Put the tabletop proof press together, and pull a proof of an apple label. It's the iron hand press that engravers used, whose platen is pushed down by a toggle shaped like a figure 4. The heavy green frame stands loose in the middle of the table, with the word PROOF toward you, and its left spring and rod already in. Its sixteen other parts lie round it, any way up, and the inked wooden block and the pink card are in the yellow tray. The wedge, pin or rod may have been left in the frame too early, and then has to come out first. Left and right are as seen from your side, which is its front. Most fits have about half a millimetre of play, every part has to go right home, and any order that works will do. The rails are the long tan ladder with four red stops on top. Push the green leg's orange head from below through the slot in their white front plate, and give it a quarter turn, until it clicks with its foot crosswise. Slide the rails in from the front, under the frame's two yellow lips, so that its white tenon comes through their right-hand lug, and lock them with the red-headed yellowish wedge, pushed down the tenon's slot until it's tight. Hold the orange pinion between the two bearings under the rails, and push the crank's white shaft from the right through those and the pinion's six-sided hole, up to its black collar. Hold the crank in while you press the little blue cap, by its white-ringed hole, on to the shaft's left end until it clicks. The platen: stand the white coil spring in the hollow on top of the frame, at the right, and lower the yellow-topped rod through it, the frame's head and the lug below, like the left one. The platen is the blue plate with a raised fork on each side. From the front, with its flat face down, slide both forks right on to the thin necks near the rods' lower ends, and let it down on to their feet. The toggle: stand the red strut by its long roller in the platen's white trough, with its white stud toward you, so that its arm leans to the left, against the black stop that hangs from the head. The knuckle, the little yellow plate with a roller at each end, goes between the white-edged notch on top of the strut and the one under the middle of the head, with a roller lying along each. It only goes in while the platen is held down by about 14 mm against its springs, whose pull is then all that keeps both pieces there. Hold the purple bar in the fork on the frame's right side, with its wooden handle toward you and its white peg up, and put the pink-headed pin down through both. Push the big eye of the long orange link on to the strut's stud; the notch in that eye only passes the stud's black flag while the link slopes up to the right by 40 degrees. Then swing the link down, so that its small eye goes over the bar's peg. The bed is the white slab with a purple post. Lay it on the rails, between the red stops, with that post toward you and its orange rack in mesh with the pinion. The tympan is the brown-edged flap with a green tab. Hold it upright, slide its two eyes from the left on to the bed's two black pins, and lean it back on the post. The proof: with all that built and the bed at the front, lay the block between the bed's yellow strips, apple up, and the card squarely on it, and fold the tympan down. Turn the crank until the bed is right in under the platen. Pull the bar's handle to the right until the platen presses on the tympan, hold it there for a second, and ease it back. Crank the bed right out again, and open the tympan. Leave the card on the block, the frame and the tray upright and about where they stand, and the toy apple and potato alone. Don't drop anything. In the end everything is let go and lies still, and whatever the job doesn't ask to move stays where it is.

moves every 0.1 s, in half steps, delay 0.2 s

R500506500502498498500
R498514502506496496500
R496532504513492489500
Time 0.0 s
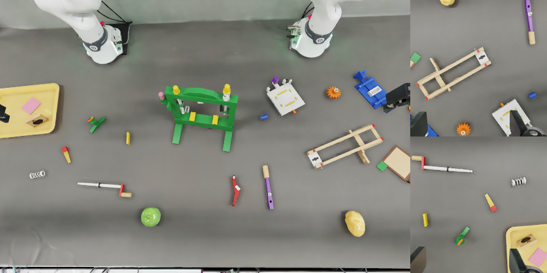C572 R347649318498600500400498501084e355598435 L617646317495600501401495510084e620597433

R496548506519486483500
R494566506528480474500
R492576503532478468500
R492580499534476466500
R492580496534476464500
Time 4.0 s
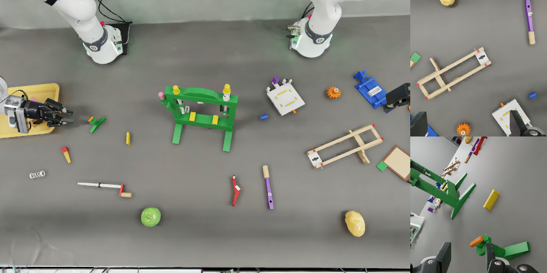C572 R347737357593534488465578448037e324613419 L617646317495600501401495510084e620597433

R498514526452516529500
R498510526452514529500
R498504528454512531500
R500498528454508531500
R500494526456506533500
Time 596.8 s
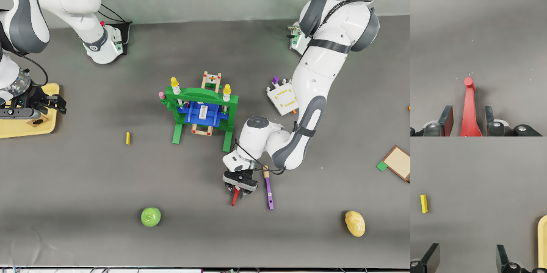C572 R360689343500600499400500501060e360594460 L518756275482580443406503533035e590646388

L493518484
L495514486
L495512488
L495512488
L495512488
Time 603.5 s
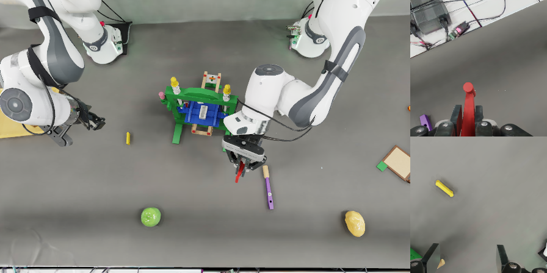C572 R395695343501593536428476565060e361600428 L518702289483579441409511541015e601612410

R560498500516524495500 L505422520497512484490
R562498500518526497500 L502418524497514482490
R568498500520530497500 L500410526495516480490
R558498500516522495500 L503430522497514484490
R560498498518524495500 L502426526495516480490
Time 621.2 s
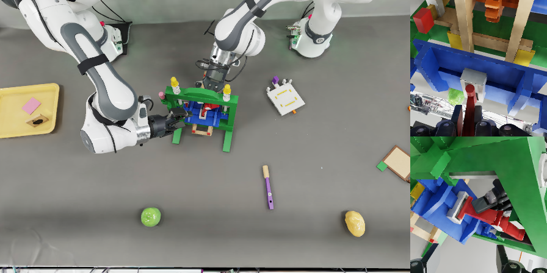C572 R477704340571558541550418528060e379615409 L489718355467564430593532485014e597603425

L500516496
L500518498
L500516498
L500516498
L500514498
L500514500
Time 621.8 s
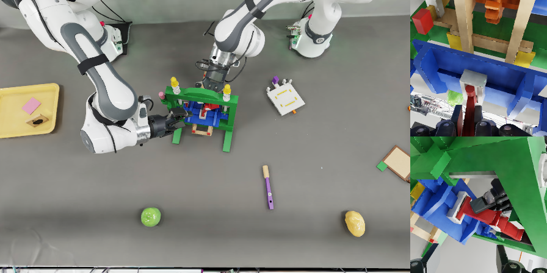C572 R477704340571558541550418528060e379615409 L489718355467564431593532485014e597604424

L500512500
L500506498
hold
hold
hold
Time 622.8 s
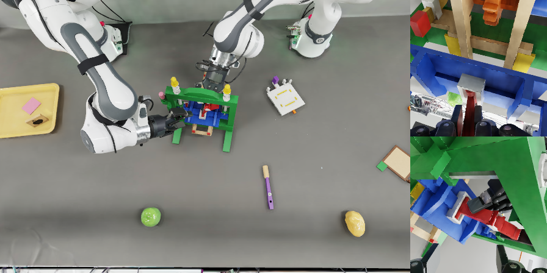C572 R477704340571558541550418528060e379615409 L489719355467563430594532484014e596604424

L502504500500500502490
L502504500498500504490
L502504502498500506490
L504502502497500508490
L504502502498500506490
L504502502498500506490
hold
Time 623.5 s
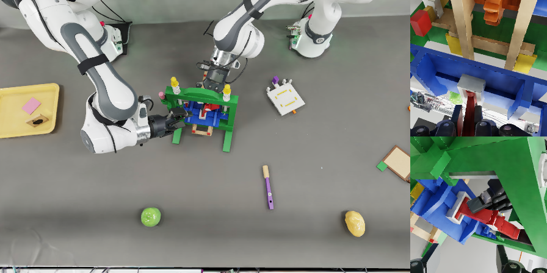C572 R477704340571558541550418528060e379615409 L489720355465561429593534483014e596604424

hold
hold
hold
hold
hold
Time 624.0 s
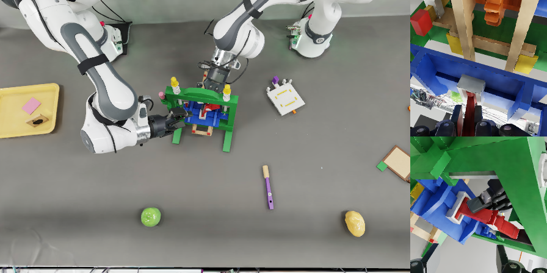C572 R477704340571558541550418528060e379615409 L489720355464560428592536483014e596605424

hold
L502500500
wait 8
L500500500500500500514
L500500500500500500508
L500500500500500500508
hold
L500494498
L498490498
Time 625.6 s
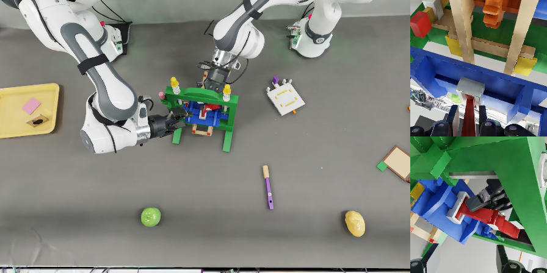C572 R477704340571558541550418528060e379615409 L489721355464560429592536483022e596605423

L498490498
L498490500
L500492500
L500494500
L502494502
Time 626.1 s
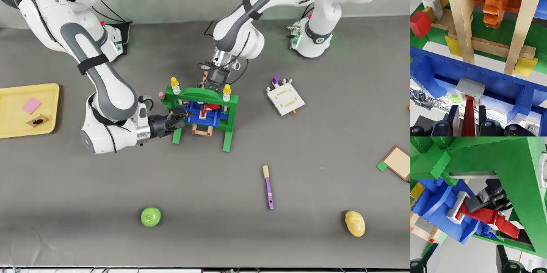C572 R477704340571558541550418528060e379615409 L489721355464560429592536483022e596605423

L502494502
L504496500
L504496500
L504496500
L504498502
L504500502
L504502504
L504502504
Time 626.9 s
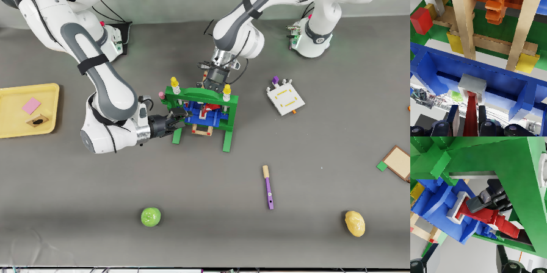C572 R477704340571558541550418528060e379615409 L489720354464559428592536483022e596605423

L504502504
L502502502
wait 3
R494496496 L504496506
R487490491 L505490512
R473486486498494500500 L514478527
R459480483494488498500 L522466539
R449484489488476497500 L531450556
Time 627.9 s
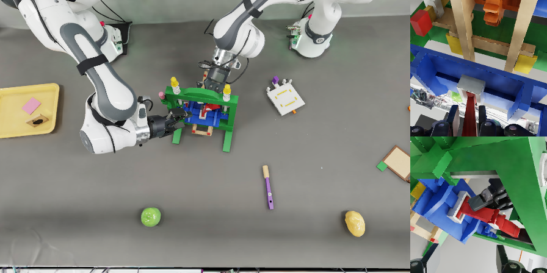C572 R476704339571557541550418528060e378615409 L490719355463559428592536483022e597604425

R442494492484466497500 L538440569
R452500497486470497500 L534446560
R458510497484466497470 L538442561
R460520501482462497470 L542444563
R464522502482462497472 L540450559
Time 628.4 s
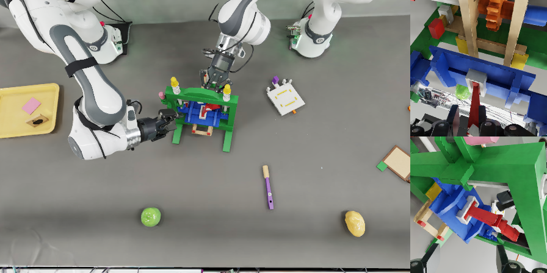C572 R468701337568558545545419538059e376616407 L493712364462560429591536481022e600598438

R460524501480458497488 L549442547502498500500
R454526501478454495500 L558434538504498498500
R460518499482462497500 L549446523
R460518499482464497500 L559444492506498498500
R458518499482462497500 L564448470510500499500
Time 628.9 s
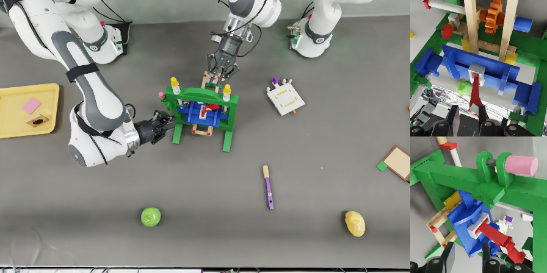C572 R462705338559562552532423555029e376618404 L500703375462561430591538483022e605594457

R458516501482462497500 L563456460514500499500
R454518503480458497500 L557462454514500499500
R448522503478452495500 L545470457512500499500
R444526502476448494500 L536478462510502499500
R442526502476446494500 L532482466510504499500
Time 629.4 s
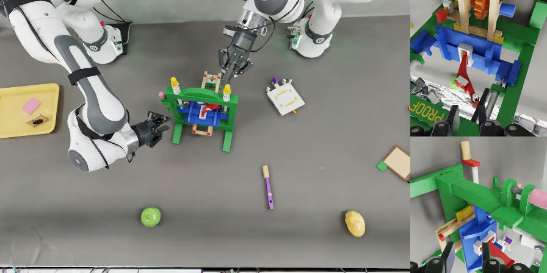C572 R456708339550566556518429568029e376620402 L511693371461564434590541488022e610594469

R440528502474446494500 L532482468510504499500
R440526502474446494500 L532480468510504499500
R442524504474446494500 L532482470510504499500
R442524504476446494500 L530484472510504499500
R441522508476444496500 L530488474510504499500
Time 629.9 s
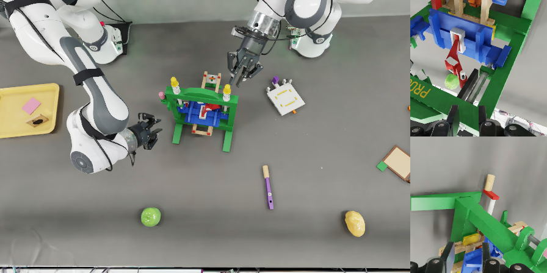C572 R447714339536574557492441581029e376621401 L517688364460568439589544491022e615593468

R441522508474444496500 L532490474510504497500
R441522510474444496500 L534492472510504497500
R441524512472446494500 L536494472512502495500
R439522516472446494500 L538496468514502493538
R435520520472446496500 L540496466518504493538
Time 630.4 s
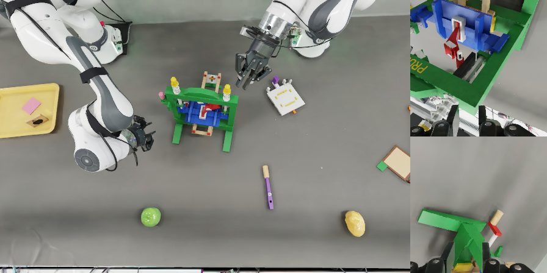C572 R438719338522581555464455581029e376621402 L522683358456570444587549494022e625593464

R432516522472446496500 L540494464520504495537
R432516524472446496500 L538490462522504495524
R432516524472446496500 L541486450530506498512
R432516524472446496500 L544482441540506501500
R430516524472446496500 L542480437546508503500
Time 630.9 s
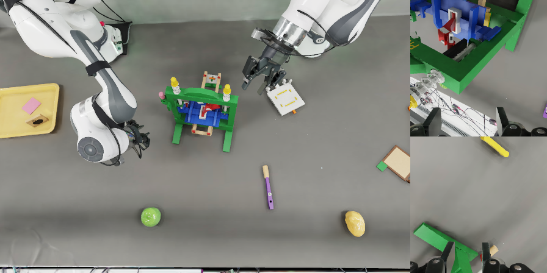C572 R429725338511588546438470572029e375617406 L530680351455575452585552501059e637594457

R430516524472446496500 L536478436550510507500
R428514526472446496500 L526478442550510509500
R428514526472446496500 L518478445550512509500
R426514525472446496500 L509478450547512511500
R426514523472446496500 L503476450545512511500
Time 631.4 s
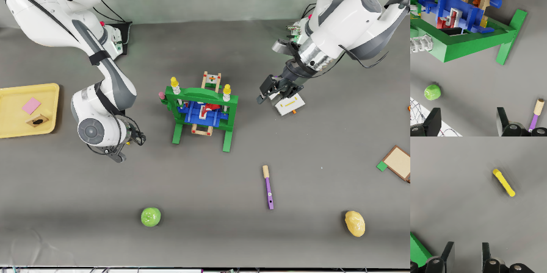C572 R420730338503595532417484554029e373611413 L540678340449583477581555520060e646598445

R426512523474446496500 L497476454536510508500e435496444
R426512523474446496500 L493474457526508506500
R428512524474446496500 L488470463518508503500
R428512524472446496500 L486468467516508503500
R432510524474448498500 L486468465522510505500
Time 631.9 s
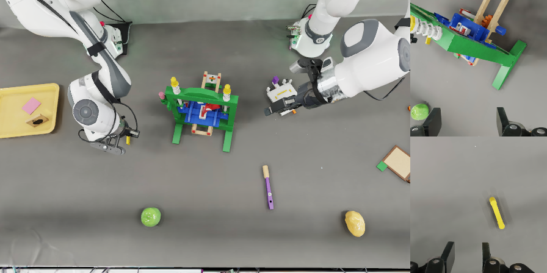C572 R410735338500599516404496528029e370606420 L544680333441581504576553537060e645601431

R436506524476452498500 L489466459529508510500
R448500523482462501500 L485464457537508516500
R459496521486472501500 L477460458543506523500e521580385
R469492518492480503500 L468462460546504527500
R477490515494486504500 L469466458548504529500
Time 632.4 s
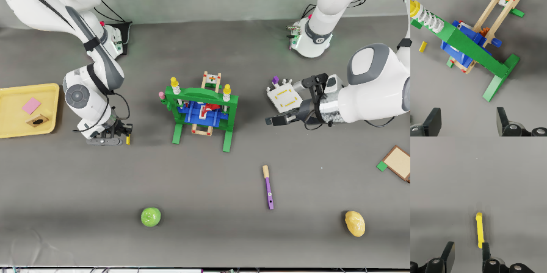C572 R402739339502600503400502502029e366602425 L545684329441578522576544547060e640606419

R481488513496490504500 L471470456546502527500
R481488511498492504500 L471470454544502527500
R481488511498492504500 L469470456545502525500
R479488511498492504500 L465468458543502525500
R481488511498494504500 L460468461543500525500
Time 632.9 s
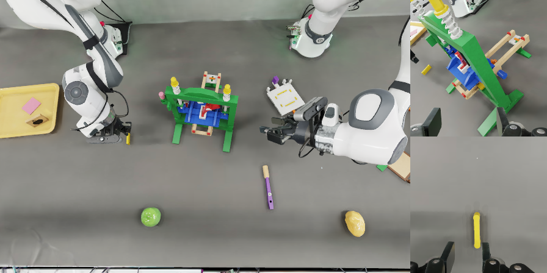C572 R401740340502600501400502498029e366602427 L540690327433558546571533563060e643624399

R487490509 L456468463540500527500e480620431
R494494508 L446470471540498529500e482616441
R498498504 L441474476538496528500
L460458473524496526500
R502504498 L461454478518496525500
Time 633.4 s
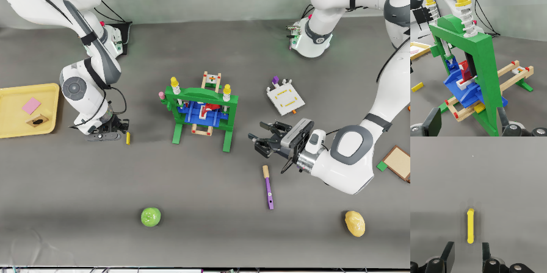C572 R399738341500600499400500495029e365600429 L532700327429535562569515571060e640645385

R502504496 L459448481515494523500
R502504496 L457448485515494521500e497552488
R502504496 L449456489513494521500e497554490
R502504496 L443464488513492521500
R502504496 L443476484509492521500
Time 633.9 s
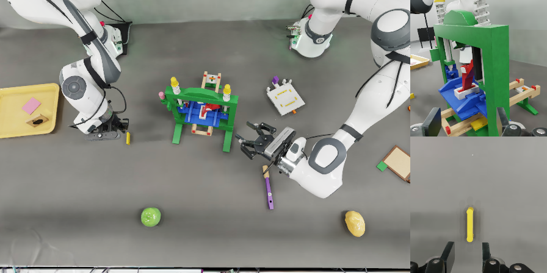C572 R399738342500600499400500495029e365600430 L521709333428518567569504573060e636659380

R502504496 L459470477505492518500
R502504496 L466462470501490518500
R502504496 L472454462499490516500e500530498
R502504496 L479446457499488516500e502524500
R502502496 L483444453497488514500
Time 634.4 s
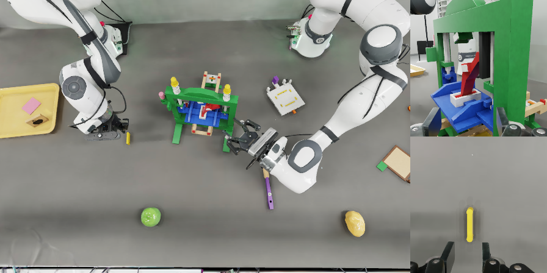C572 R398738342500600499400500495029e365600430 L511718340428506569569498572060e632670378

R504502494 L489446453495490514500
R504500494 L493446453493490514500
R504500494 L493444455491492513500
R502500496 L493442457491492513500
L493440457491492513500
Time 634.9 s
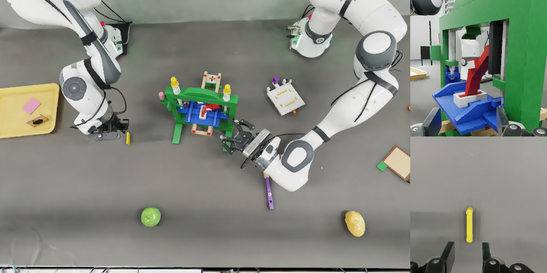C572 R399738341500600500400500495029e365600429 L506721341427501568568494573059e631675378

L493442459493494514500
L497438460491494513500
L501436458491494513500
L507432456489494513500
L511428457489494511500
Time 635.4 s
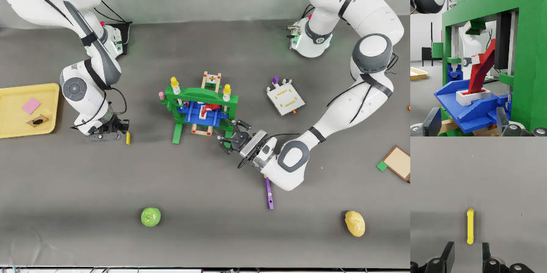C572 R399738341500600500400500495029e365601429 L503723342426500567567493574059e629678378

L513428455489494511500
L513426455489494511500
L515434457489494511500
L516454469492496507500
L515480487494498504500
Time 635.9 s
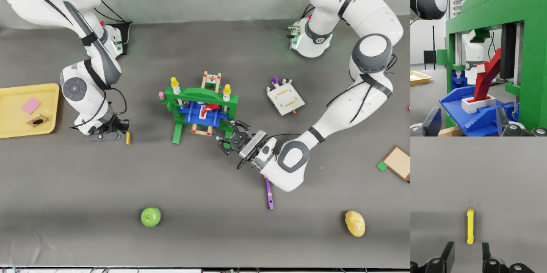C572 R399738341500600500400500495029e365601429 L502719339425498566566496575059e629678378

L508498501
L501506508
L497508512
L495508510
L497508508
